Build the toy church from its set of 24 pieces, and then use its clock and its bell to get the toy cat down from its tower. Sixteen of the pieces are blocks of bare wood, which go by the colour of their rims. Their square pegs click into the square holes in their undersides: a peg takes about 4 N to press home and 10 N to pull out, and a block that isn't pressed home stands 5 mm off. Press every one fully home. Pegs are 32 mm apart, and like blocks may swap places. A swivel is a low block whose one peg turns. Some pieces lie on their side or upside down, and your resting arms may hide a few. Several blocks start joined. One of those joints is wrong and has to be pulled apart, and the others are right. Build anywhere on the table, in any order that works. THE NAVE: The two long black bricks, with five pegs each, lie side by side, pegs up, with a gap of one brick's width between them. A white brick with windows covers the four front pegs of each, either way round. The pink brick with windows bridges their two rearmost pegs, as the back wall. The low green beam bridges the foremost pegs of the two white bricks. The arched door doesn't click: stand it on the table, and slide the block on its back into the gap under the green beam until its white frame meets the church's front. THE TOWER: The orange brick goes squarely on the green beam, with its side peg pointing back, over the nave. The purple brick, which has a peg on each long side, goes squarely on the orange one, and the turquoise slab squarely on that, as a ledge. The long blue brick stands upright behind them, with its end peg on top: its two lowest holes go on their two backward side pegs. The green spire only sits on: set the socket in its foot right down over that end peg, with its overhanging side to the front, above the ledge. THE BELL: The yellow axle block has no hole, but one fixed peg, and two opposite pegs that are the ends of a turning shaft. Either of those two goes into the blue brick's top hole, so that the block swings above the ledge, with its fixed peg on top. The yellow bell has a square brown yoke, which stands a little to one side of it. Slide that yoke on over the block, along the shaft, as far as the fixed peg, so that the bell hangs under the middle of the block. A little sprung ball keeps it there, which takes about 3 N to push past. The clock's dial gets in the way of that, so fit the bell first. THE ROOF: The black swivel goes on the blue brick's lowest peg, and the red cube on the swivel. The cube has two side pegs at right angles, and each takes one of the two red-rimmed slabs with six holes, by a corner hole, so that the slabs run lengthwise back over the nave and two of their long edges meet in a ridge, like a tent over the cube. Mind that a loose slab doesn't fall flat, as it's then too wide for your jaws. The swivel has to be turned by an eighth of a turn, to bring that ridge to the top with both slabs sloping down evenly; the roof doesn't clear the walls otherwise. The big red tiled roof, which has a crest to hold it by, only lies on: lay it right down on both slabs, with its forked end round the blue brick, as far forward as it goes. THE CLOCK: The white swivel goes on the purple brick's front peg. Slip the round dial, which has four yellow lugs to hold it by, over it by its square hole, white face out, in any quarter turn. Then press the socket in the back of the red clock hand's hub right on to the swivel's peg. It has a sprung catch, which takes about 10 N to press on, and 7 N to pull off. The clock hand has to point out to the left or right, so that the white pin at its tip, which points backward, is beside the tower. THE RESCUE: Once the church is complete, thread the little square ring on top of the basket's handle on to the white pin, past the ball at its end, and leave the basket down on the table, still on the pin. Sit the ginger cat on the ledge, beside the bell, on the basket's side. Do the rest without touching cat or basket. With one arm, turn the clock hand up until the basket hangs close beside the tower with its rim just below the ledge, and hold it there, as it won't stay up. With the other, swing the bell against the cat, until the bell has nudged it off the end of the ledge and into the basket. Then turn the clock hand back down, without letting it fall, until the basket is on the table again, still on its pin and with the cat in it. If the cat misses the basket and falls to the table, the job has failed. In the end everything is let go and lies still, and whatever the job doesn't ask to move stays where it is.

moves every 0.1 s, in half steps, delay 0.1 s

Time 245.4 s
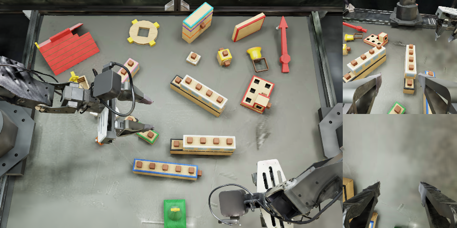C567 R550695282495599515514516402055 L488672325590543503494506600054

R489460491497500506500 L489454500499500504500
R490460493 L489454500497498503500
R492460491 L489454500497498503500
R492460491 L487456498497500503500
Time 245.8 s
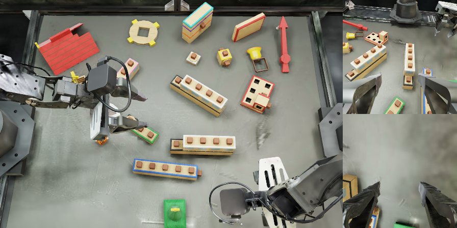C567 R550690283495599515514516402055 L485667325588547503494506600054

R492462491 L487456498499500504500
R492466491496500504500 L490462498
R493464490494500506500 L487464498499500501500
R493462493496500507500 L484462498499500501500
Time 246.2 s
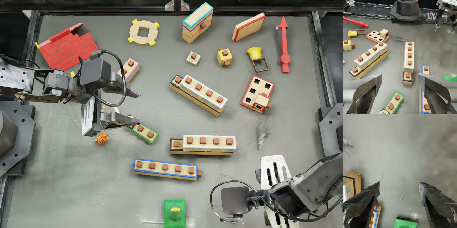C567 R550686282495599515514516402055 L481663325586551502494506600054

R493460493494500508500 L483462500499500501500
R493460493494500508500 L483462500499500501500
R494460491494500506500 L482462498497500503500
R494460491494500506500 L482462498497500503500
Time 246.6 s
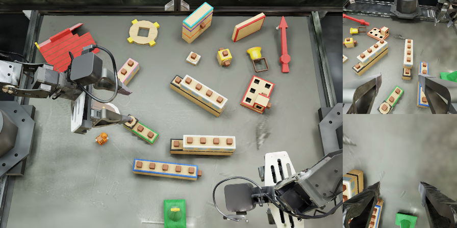C567 R550682282494599514513514402055 L477660325584554502494506600054

R494460491493500507500 L482462498499500504500
R494464494494500508500 L486466500
R496464496494500508500 L483468500499500501500
R500462494493500510500 L482470498
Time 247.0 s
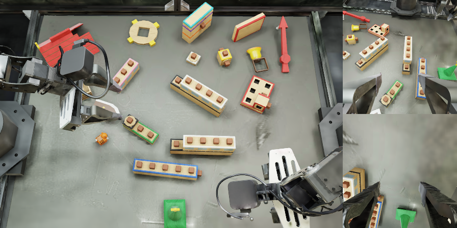C567 R551678282492599512513513402055 L472656325582558502494506600054

R499460493489500511500 L479468498499500501500
R503462494489502511500 L479468498499500501500
R506464497489502511500 L477468500499500504500
R507468499490502510500 L477468500
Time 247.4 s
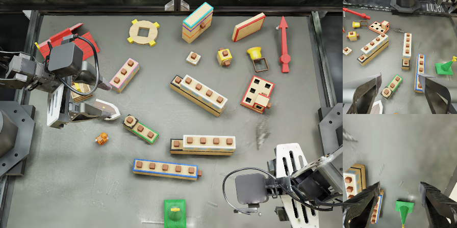C567 R551672282487599507512508401055 L467653324580560501494507600054

R507470499491502508500 L479468498499500501500
R507474499493502507500 L483470500499500501500
R507476499491502508500 L482472498
R508476500491502508500 L479474498499500501500
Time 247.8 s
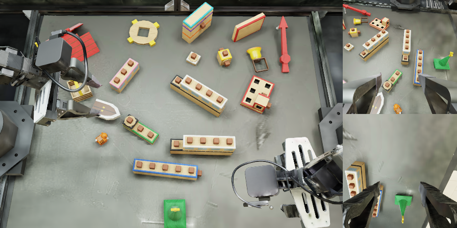C567 R553668282483599502512504401055 L462651324578563501494507600054

R508476500490502510500 L476476498497500503500
R508476500490502510500 L475474500499500504500
R510476499490502510500 L475474500
R508476500490502510500 L476474501500500503500
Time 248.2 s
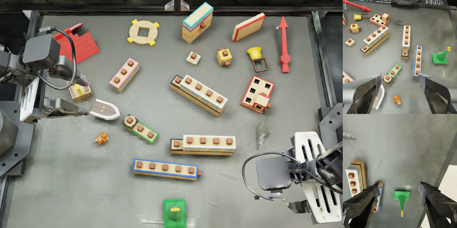C567 R555664283478598497511500401055 L457649324576565500494507600054

R509476497490502510500 L475474500
R506480497491502508500 L479476501499498501500
R507482499491502508500 L479478501499498501500
R510480499490502507500 L477480500499500501500
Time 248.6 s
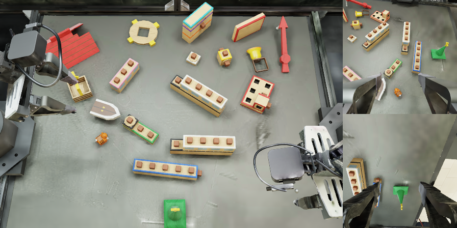C567 R556661283474596493510495401055 L452647324574567500494507600054

R510480499490502507500 L476478498499500501500
R510480499491502508500 L475478500499500504500
R510480502491502508500 L473478501
R510480499489502508500 L473478501499498501500
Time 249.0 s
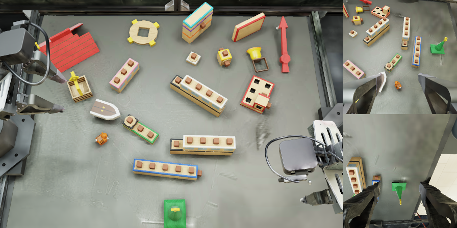C567 R558657283470595488510491401055 L446645323572569500494507600054

R510480499489502508500 L473480501500498503500
R507484499493502507500 L479480501
R510482502490502510500 L490484498
R513478502487502510500 L499486499
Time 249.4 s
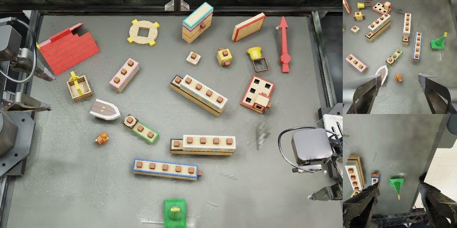C567 R561654284465592483510486402055 L441644324571571500493506600054

R518474502486502511500 L504488499
R517474503484502513500 L504488499
R516478502486502511500 L504490499
R513482502487502510500 L504490499
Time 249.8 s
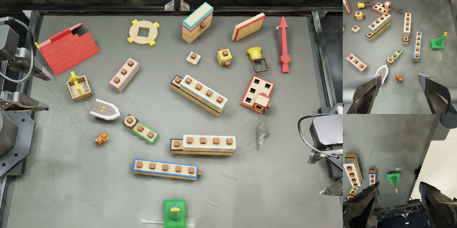C567 R564650285459588476511478403055 L441644324571571501493506600054

R513484502489502508500 L504490499
R513484502489502508500 L504494499
R511486503489502508500 L504498499
R510486502489502508500
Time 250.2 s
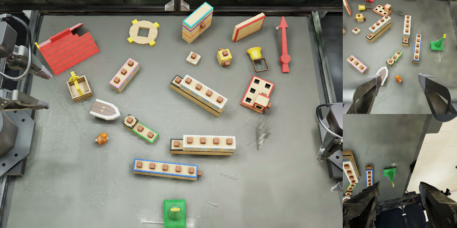C567 R567647286453583470512472405055 L441642324571570501493507600054

R508490500491502506500
R506488500493502507500
R506490500493502504500
R506492500494500506500
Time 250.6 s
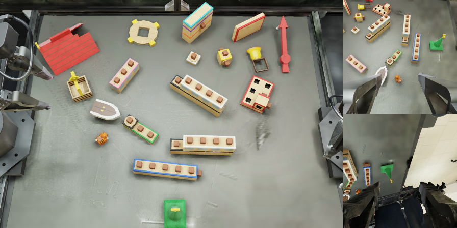C567 R570644286449579466513468406055 L441642323571570500493507599054

R506494500493500504500
R504494499494500503500
R503494500496502504500
R501496501496502504500
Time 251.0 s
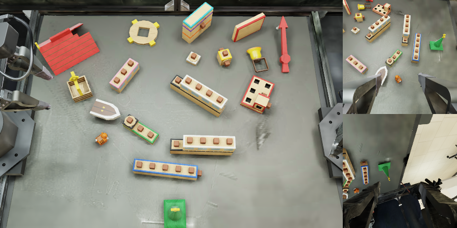C567 R571643287447576463514464408055 L441642324571570500493507599054

R503494500496500504500
R503494497494500503500
R504494499494500503500
R504494499496500504500
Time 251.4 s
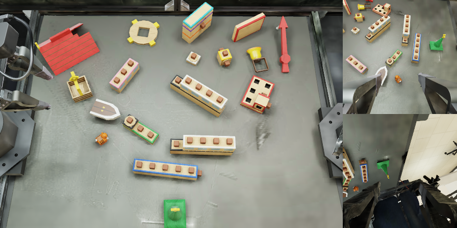C567 R573642287445574460514461409055 L441642324571570500493507599054

R503496500496500504500
R501494499496500504500
hold
hold
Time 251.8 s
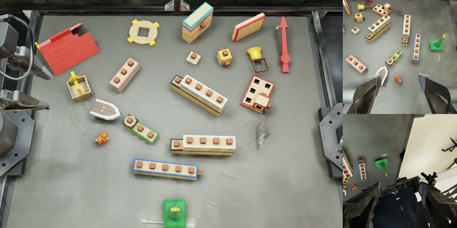C567 R574641288443571458515459410055 L441642324571570500493507599054

R496500499
R494500497
R497500497
R496502499
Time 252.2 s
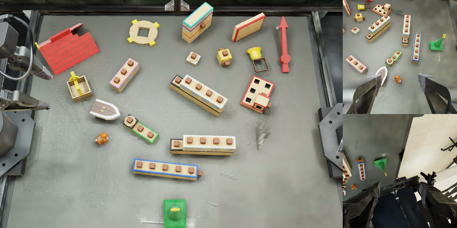C567 R574640288443571458515459410055 L441642324571570500493507599054

hold
hold
hold
hold
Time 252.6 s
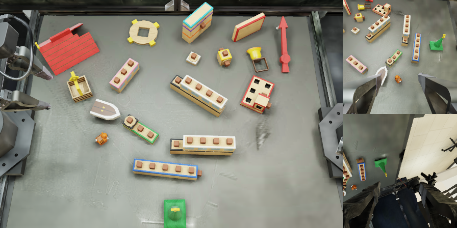C567 R574641287443571458515459410055 L441642324571570500493507599054

hold
R489500503500504500500
R477502505503510500500
R469504508504512499500
R467500507506512500500
R466500508504514499500
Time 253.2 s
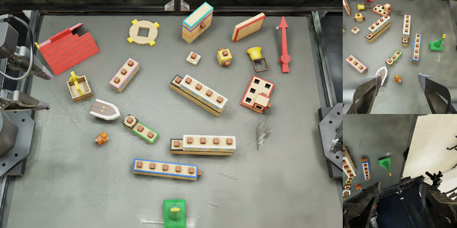C567 R570642288442573463510461408055 L441642324571570500493507599054

R467500510506514500500
R474498508504510501500
R474496508504510501500
R472498508503512500500
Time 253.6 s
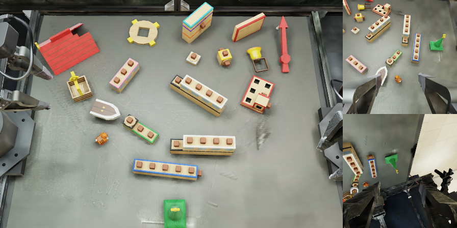C567 R565643290441574470503464407055 L441642324571570500493507599054

R466500511504512501500
R466500511504512501500
R466500511504514501500
R466498511504514501500
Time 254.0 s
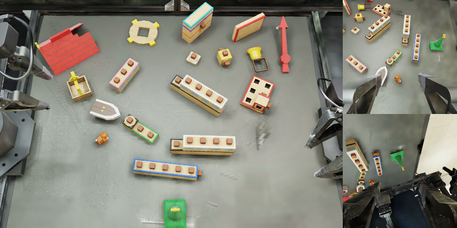C567 R560645291439576476496467406055 L441642324571570500493507599054

R467496510504512501500
R469498511504510501500
R469500511504510501500
R467500512506512503500
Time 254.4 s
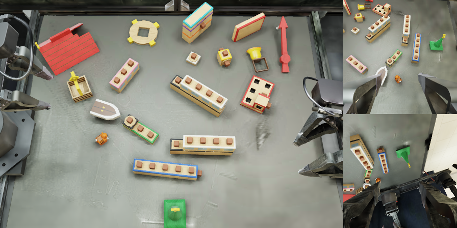C567 R554646293439577483490471405055 L441642324571570500493507599054

R467500512506512503500
R469500511506510503500
R467496512504512504500
R467496512504512504500
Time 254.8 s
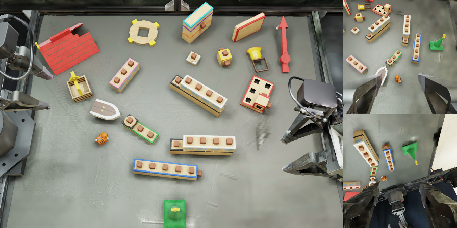C567 R549648295438578490483474405055 L441642324571570500493507599054

R472496511504510504500
R472496511504508504500
R470496512504510504500
R469498514504510504500
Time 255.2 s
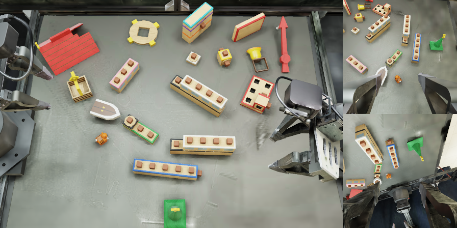C567 R544650296438578496478477405055 L441642324571570500493507599054

R469498514504510504500
R470498512503510506500
R469498514504510504500
R469496511504508504500
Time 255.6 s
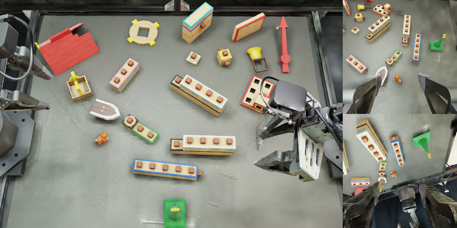C567 R538652298438579502472481406055 L441642324571570500493507599054

R470494512503510506500
R473496512503508506500
R472498514504508504500
R470498512504508504500
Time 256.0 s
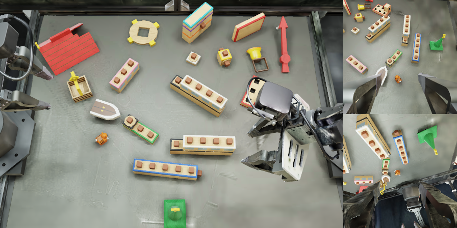C567 R533654300438579507468483407055 L441642324571570500493507599054

R469498514504508507500
R470498512504508507500
R470498512504508507500
R470498512504508504500
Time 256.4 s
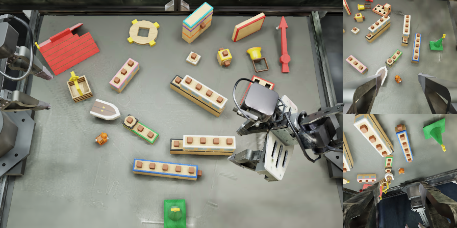C567 R528657302439578513464486408055 L441642324571570500493507599054

R473494512503508506500
R473496512503508506500
R473500512506506506500
R472500514506506506500
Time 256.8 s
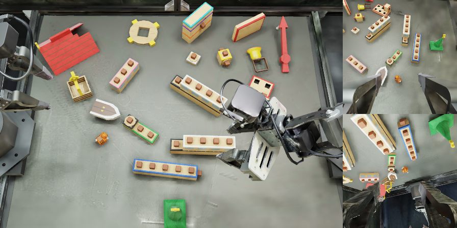C567 R523660304439577517460489409055 L441642324571570500493507599054

R473498512504506507500
R473498512503506506500
R472498514504506507500
R472498514504506507500
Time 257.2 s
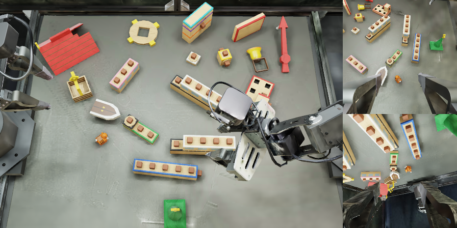C567 R519663305440577522457492410055 L441642324571570500493507599054

R474496511503506506500
R474496511503506506500
R474498514503506506500
R474500511504504507500
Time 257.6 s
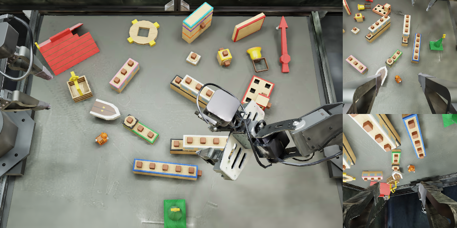C567 R514667307440576526454494411055 L441642324571570500493507599054

R473500512504504507500
R474498511503504509500
R473498512503504509500
R473498512503506506500
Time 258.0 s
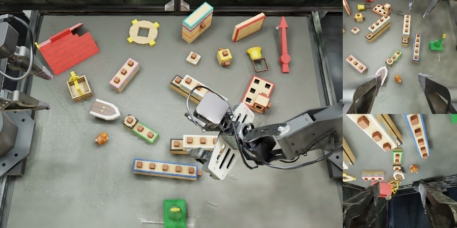C567 R510671309440575529452496412055 L441642324571570500493507599054

R476496510503504506500
R477496511503504506500
R477498511503504506500
R476500512501504507500
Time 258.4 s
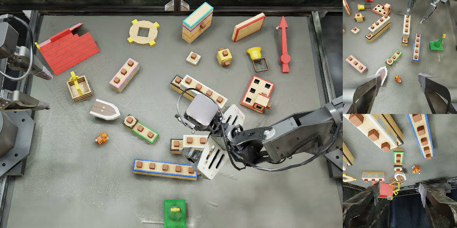C567 R506675311441575532450498413055 L441642324571570500493507599054

R476500512503504509500
R476500512503504509500
R476498510504504507500
R476498510503502506500
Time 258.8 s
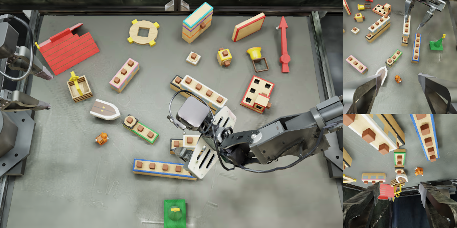C567 R503679313442574535449500414055 L441642324571570500493507599054

R481494510503502506500
R481492513501502507500
R480494511501504507500
R477498511501502507500
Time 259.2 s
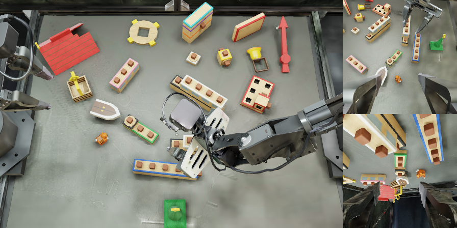C567 R500683314442573536448501415055 L441642324571570500493507599054

R479500512501502507500
R479498510501502507500
R479496510501502507500
R477496511501502507500
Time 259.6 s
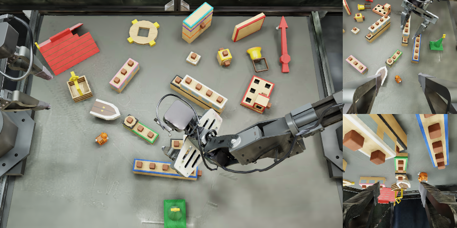C567 R497688316443573538447502415055 L441642324571570500493507599054

R477498511500500506500
R477496511499500507500
R477496511499502507500
R476494510500502508500
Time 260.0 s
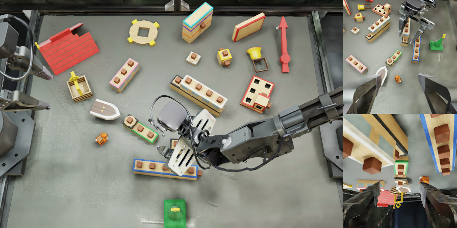C567 R494692318443573538447503415055 L441642324571570500493507599054

R476492510500500508500
R479488510500500508500
R481486510499502507500
R483484508499502507500
